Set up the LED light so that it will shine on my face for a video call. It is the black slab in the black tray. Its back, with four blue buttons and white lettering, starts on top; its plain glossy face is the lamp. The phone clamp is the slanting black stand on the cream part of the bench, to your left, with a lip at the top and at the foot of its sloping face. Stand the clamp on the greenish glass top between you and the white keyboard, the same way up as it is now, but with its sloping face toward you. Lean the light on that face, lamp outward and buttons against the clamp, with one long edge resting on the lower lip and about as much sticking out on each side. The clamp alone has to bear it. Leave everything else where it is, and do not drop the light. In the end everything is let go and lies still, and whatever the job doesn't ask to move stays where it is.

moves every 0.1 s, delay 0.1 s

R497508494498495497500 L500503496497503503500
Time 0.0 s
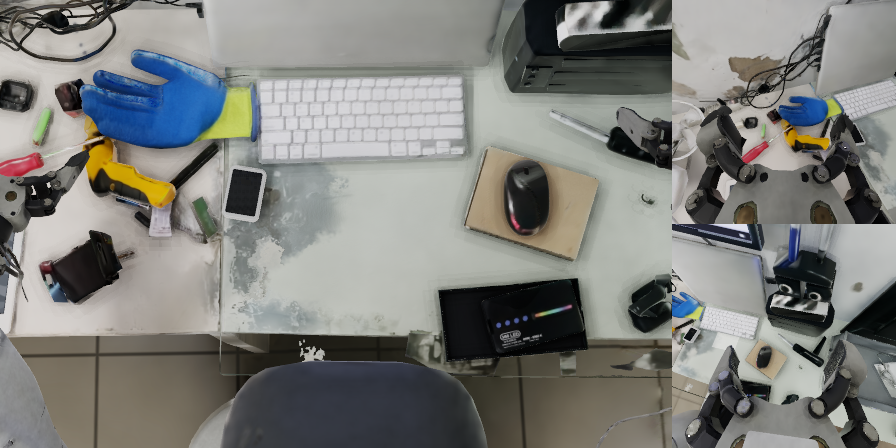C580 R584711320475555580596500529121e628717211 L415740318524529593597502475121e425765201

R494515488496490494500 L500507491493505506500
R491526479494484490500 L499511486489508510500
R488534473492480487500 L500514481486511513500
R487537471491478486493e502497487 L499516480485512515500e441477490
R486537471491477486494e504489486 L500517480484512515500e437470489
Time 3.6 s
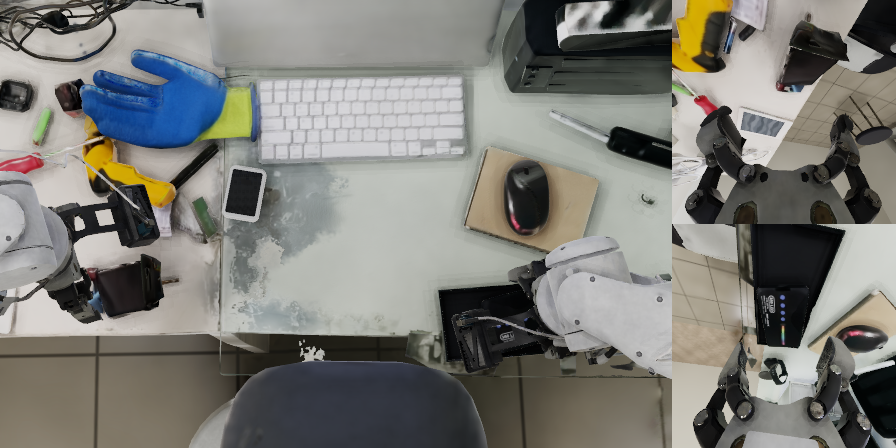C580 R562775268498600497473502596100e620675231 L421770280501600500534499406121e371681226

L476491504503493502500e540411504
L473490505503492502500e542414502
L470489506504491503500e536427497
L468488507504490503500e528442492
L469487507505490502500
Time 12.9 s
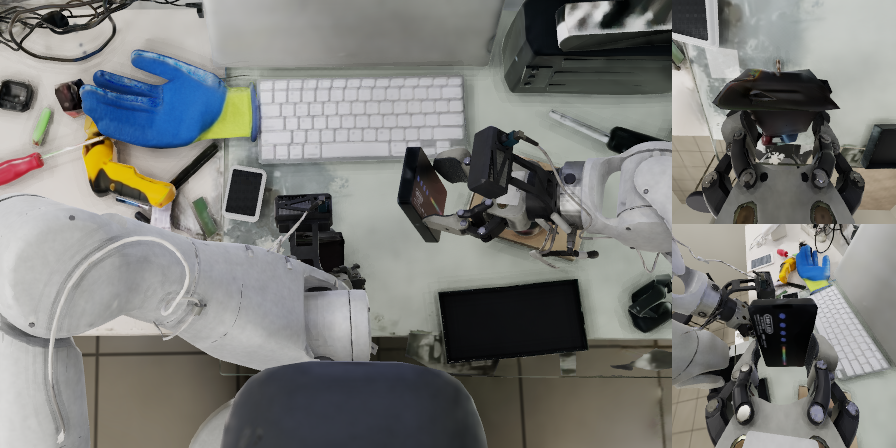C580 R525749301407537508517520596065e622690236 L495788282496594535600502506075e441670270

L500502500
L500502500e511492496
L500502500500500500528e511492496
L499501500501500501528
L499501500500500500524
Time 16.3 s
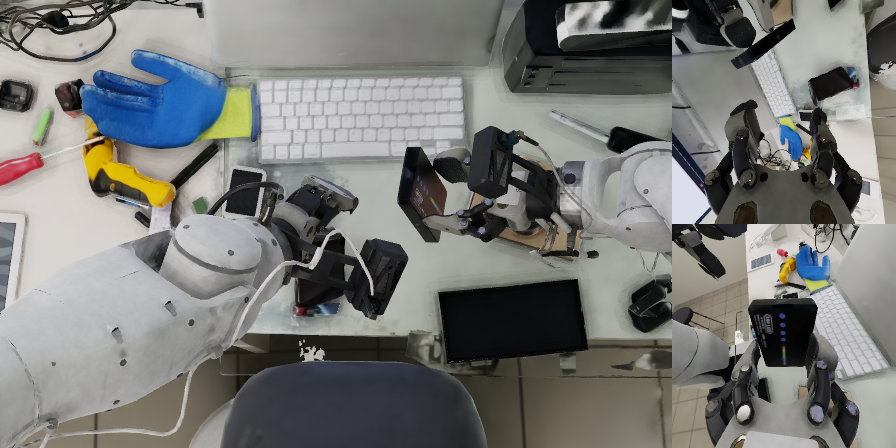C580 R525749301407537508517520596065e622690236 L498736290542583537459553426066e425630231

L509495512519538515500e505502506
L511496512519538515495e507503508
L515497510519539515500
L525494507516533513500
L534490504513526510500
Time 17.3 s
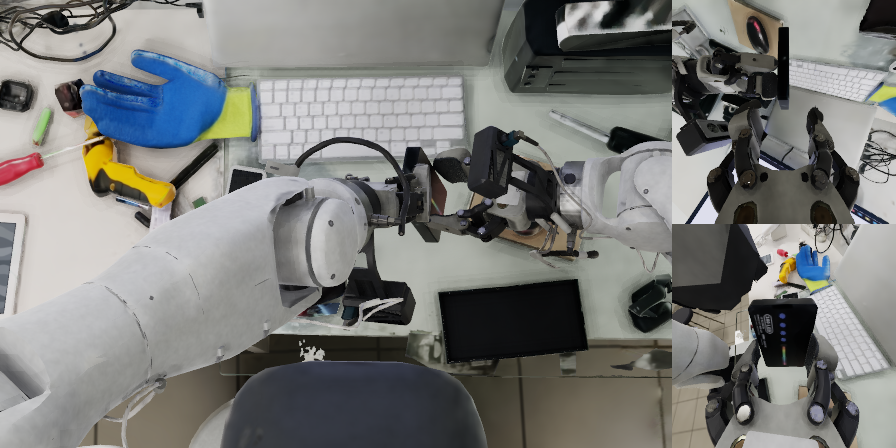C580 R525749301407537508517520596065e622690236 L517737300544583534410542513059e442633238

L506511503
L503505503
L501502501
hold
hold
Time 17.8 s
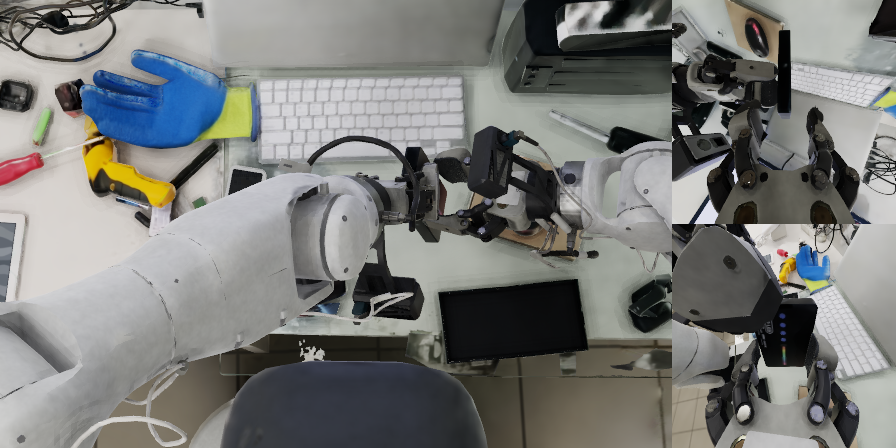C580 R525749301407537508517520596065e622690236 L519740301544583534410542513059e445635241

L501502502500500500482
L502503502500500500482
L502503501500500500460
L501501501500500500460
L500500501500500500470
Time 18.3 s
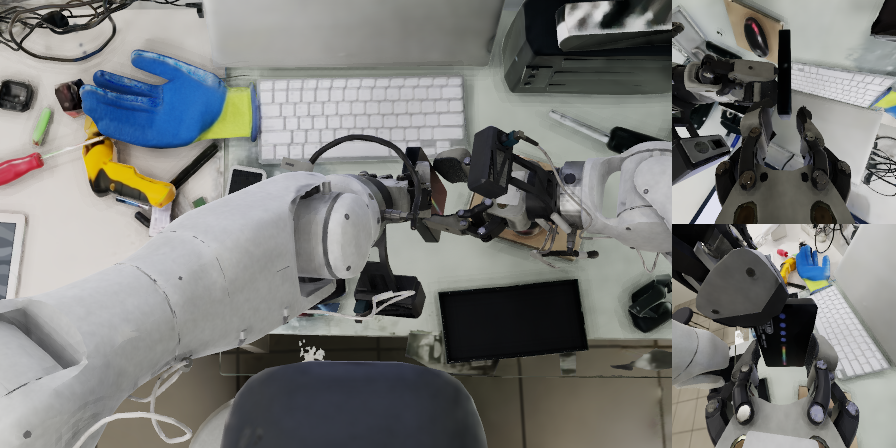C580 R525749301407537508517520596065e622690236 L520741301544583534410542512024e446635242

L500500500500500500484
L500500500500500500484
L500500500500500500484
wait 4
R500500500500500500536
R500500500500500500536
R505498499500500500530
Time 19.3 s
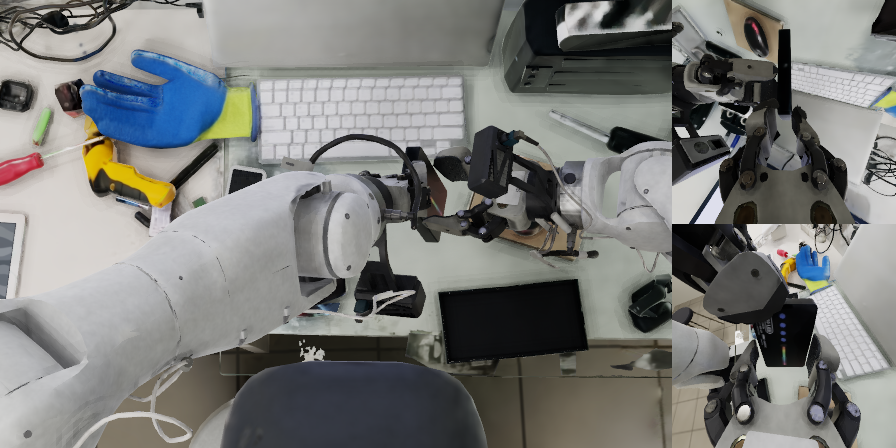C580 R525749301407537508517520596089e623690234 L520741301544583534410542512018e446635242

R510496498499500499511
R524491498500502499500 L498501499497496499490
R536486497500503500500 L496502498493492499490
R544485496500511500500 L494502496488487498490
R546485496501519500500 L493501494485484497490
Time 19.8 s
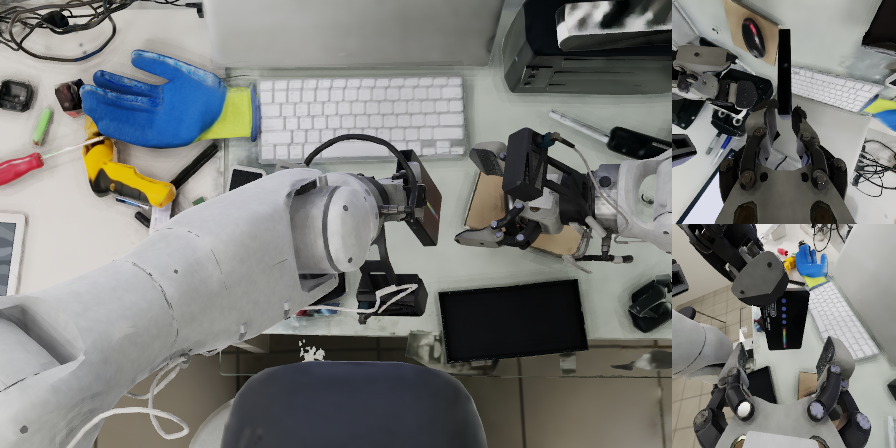C580 R536745299408538511520521596100e626693225 L518742301541585531410543501018e445636243

R544484493501522501500 L493501494484483497490
R542483493501522502500 L493502494483482497490
R537483494502520502500 L493502494483482497490
R534485495502518502500 L491502495484483497490
R523489496501512501500 L490502496484482497490
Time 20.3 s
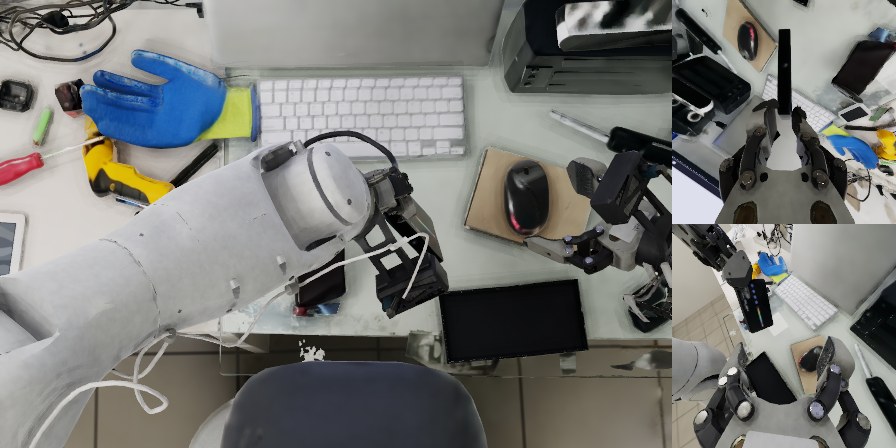C580 R558739296418538543553521582100e628716194 L514744296538591517418542460018e442638246

R515494497500507501500 L490503496484482497490
R507498499500503500500 L491503496484482497490
R503501500 L490503496483482497490
L490503496484482498490
L489504496484482498490
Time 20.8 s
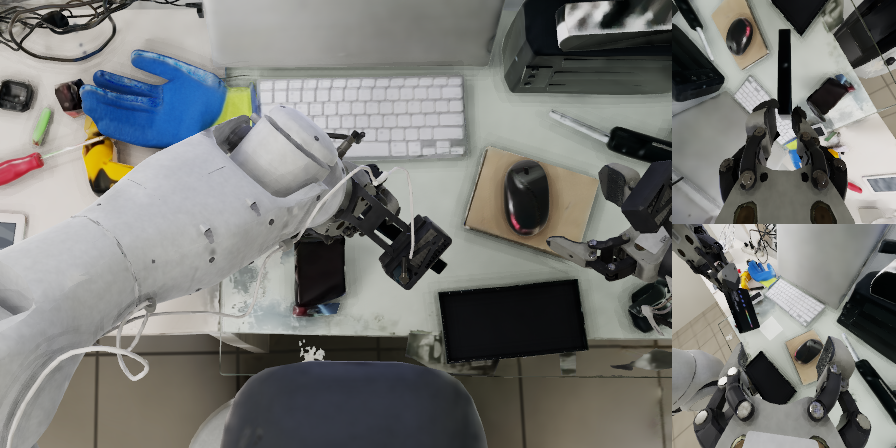C580 R563736295422537550560520578100e625722187 L509745292540592501440527425018e438640248

L489504495483482498490
L489504495483482498490
L489504495483483497490
L488505495483483497490
L487506494483483498490
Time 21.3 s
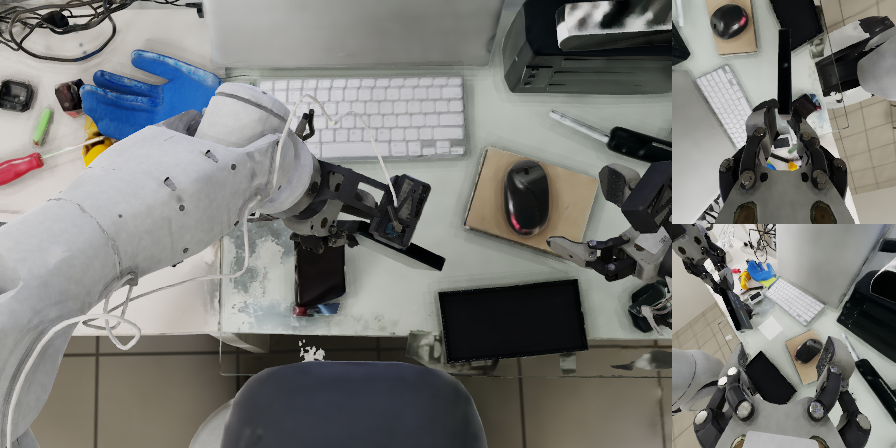C580 R563737295422537551560520577100e625722187 L504747288547587485471499404018e435642251

L487506493483483498490
L486507492482483497490e485510509
L485508491481484497490e480512511
L486509489480484495490
L485510488480485495490
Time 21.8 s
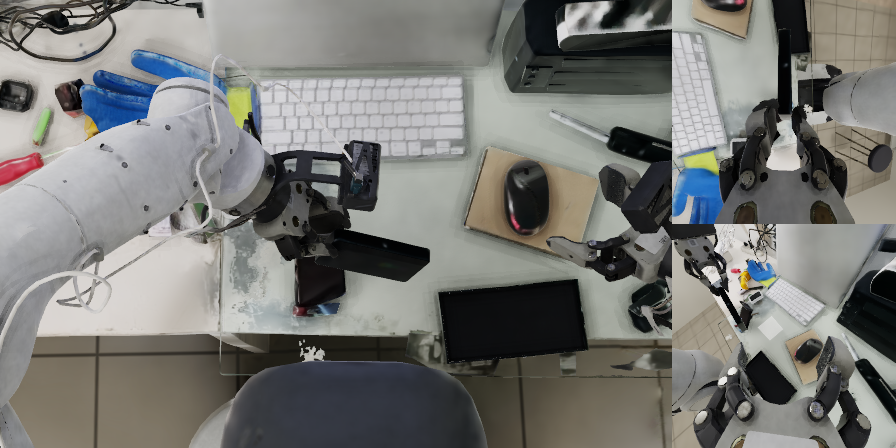C580 R563737295422537551560520577100e625722187 L499749284557578475497471404018e430646254

L482513486480487495490
L481515485479488494490e465528513
L479518482478489492490e451540514
L479519479478491489490
L481526484481492490490
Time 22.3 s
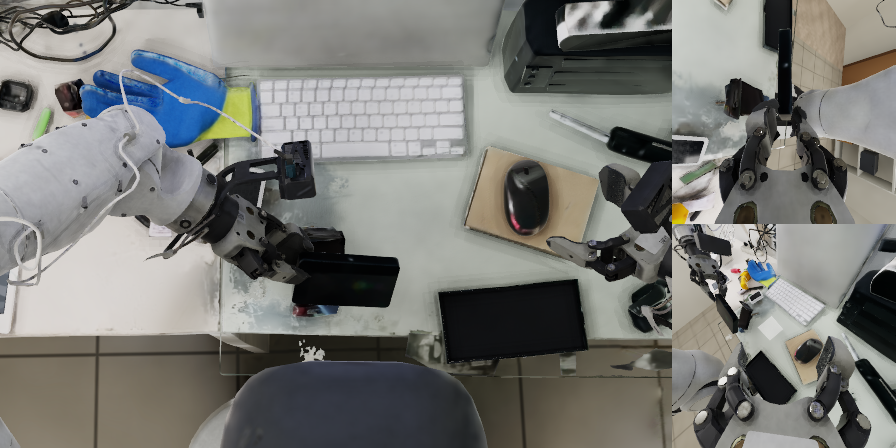C580 R563737295422537551560520577100e625722187 L488757275573556462510435424018e413662260

L483532491483493491490e445574498
L490530499490496494490e465562498
L497526507497497496490
L501515507
L500510504
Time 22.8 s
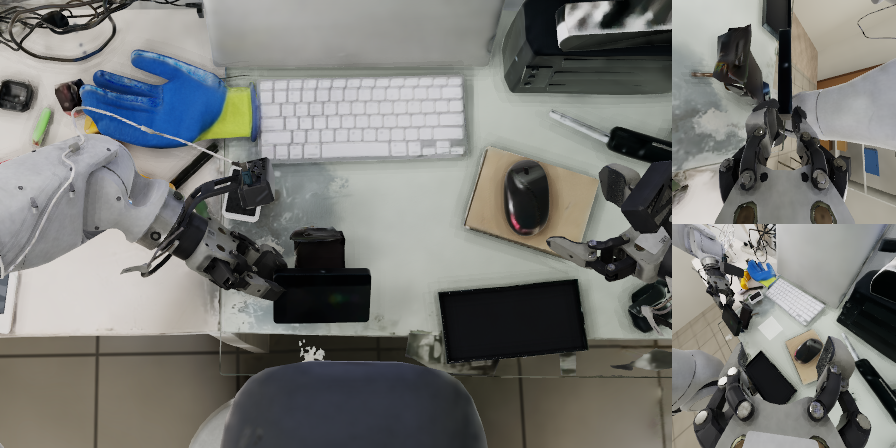C580 R563737295422537551560520577100e625722187 L483770274579545459509424435018e397685260

L501503502
Le496506498
Le496504497
L501499501
hold
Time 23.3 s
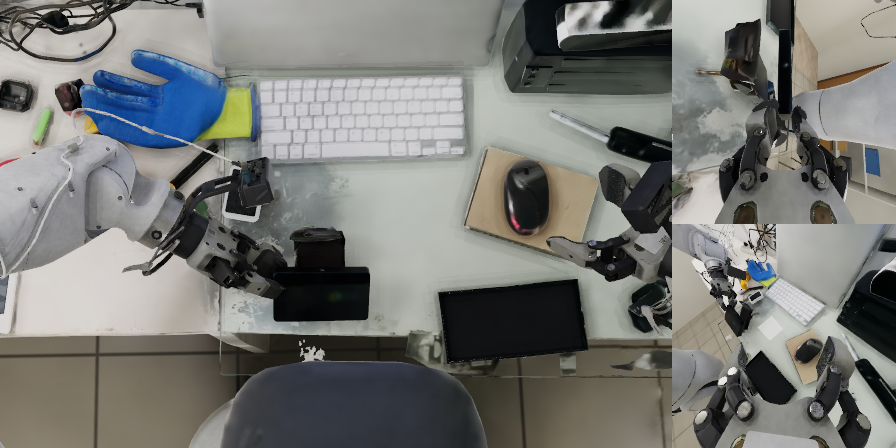C580 R563737295422537551560520577100e625722187 L482772275580544459509424435018e395690260

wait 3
L500504503
L499509506
L498514507
L498515507
L499511505
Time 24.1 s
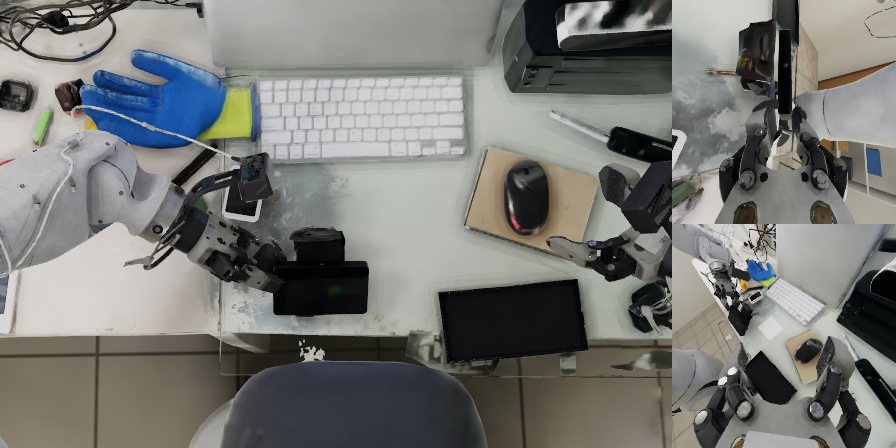C580 R563737295422537551560520577100e625722187 L482776277580544459508424435018e396694260

L500507503
L500504501
L499503500e494512495
L499502500500500501520e494510495
L500501501500499500520
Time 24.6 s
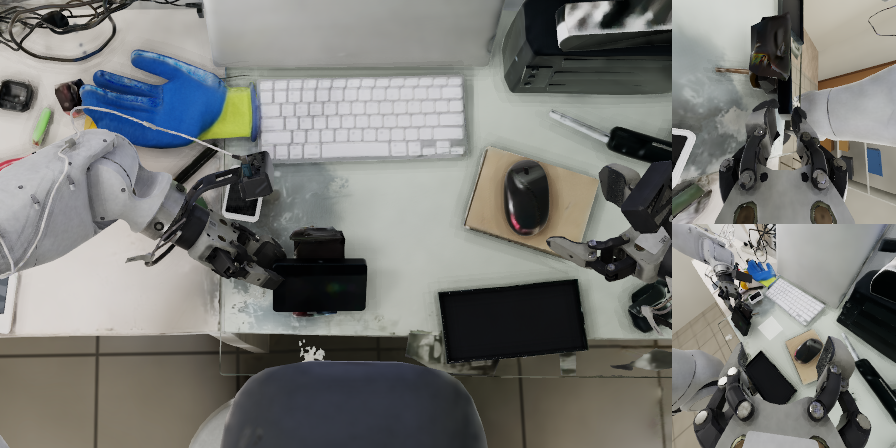C580 R563737295422537551560520577100e625722187 L482779278580544459508424435019e394699259

L500501500500500500516
L499502499
L499502499
hold
hold
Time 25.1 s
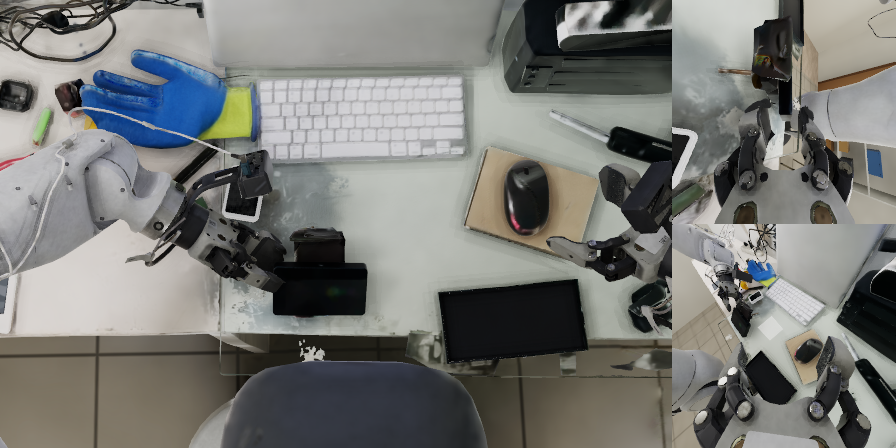C580 R563737295422537551560520577100e625722187 L482779278580544459509424435036e394700259

hold
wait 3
L494497503
L488493507
L478479510
L472466510
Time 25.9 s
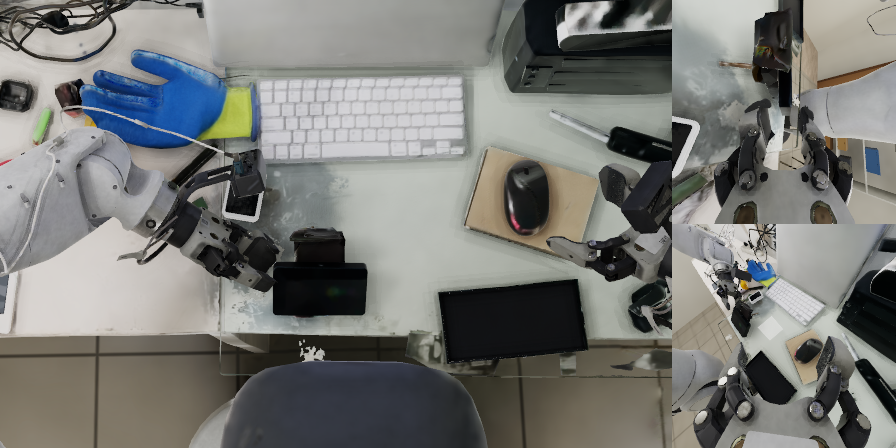C580 R563737295422537551560520577100e625722187 L478777279579544458509423436036e392700257

L476457505
L481454498
L488465496e481492480
L492478498e486501484
L498489499
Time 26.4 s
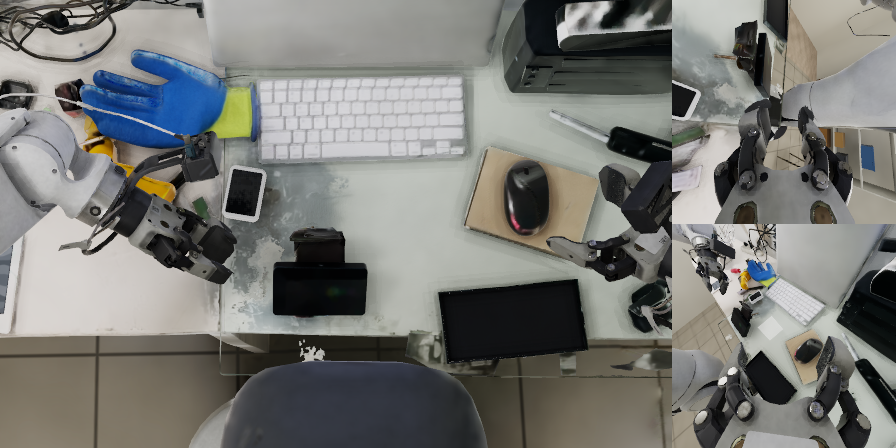C580 R563737295422537551560520577100e625722187 L468760279579545459509424435036e383693248

L500496500
hold
hold
hold
hold
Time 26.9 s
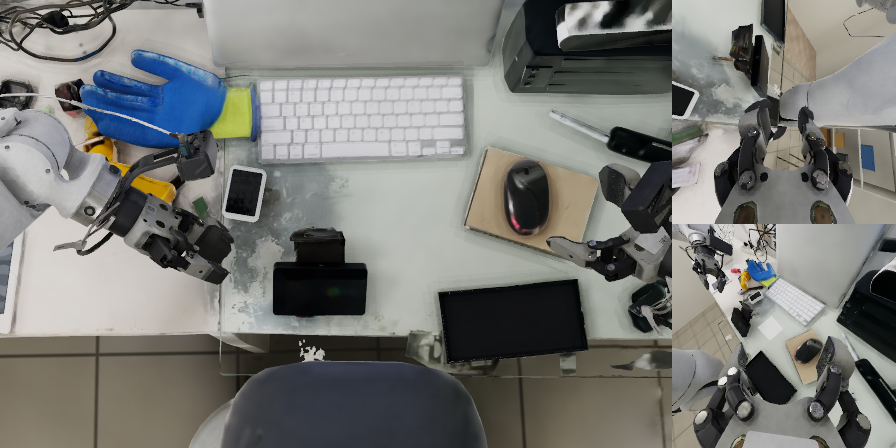C580 R563737295422537551560520577100e625722187 L467758279580544459509424435036e381694247

hold
hold
hold
hold
hold
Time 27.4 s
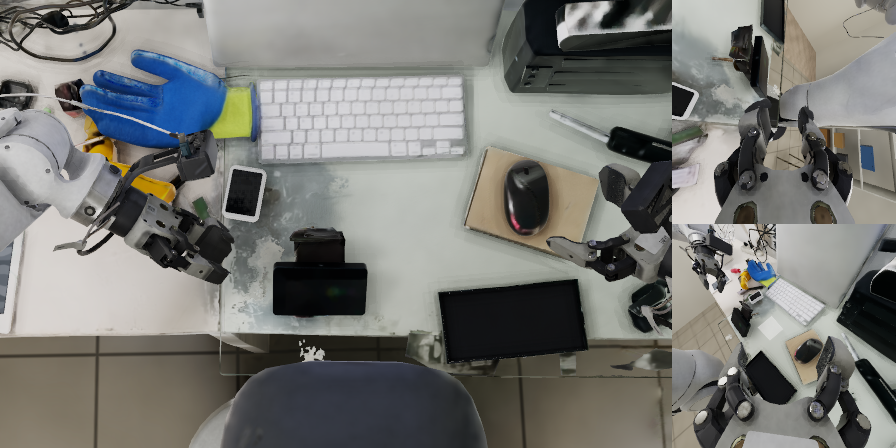C580 R563737295422537551560520577100e625722187 L467758279580544459509424435036e381694247

hold
hold
hold
hold
hold
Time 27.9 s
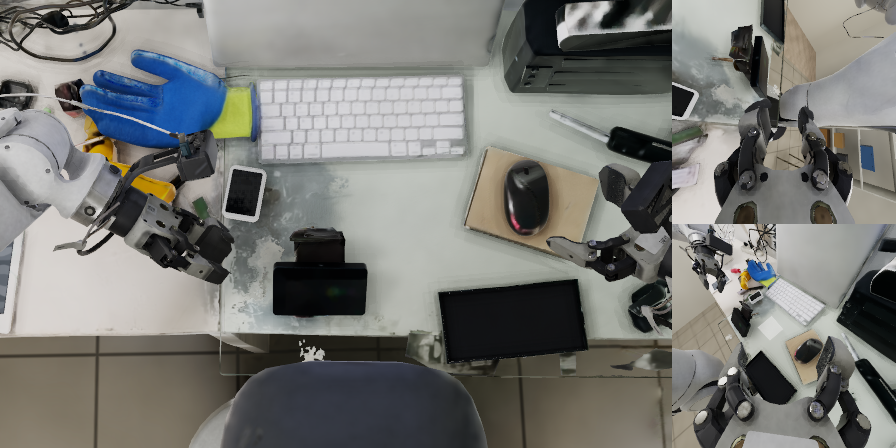C580 R563737295422537551560520577100e625722187 L467758279580544459509424435036e381694247

done
